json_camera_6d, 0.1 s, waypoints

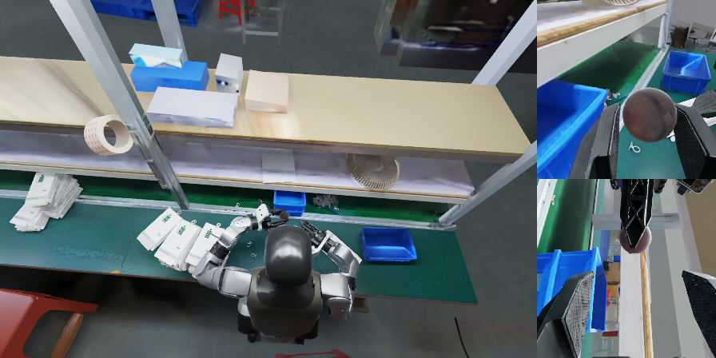R 117 173 1000, -78 -52 35, 1 -58 -82, 62. L 61 137 1019, 95 -19 26, 30 79 -54, 33. Camera 1125, 2 -55 -83
{"right": {"position": [0.117, 0.173, 1.000], "rotation": [-0.630, 0.630, -0.454, 0.013, -0.576, -0.817], "gripper": 0.062}, "left": {"position": [0.061, 0.137, 1.019], "rotation": [0.103, -0.585, -0.805, 0.301, 0.789, -0.535], "gripper": 0.033}}

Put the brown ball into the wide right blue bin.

{"right": {"position": [0.116, 0.172, 0.998], "rotation": [-0.626, 0.639, -0.446, 0.009, -0.567, -0.824], "gripper": 0.062}, "left": {"position": [0.062, 0.139, 1.019], "rotation": [0.100, -0.588, -0.802, 0.294, 0.788, -0.541], "gripper": 0.025}}
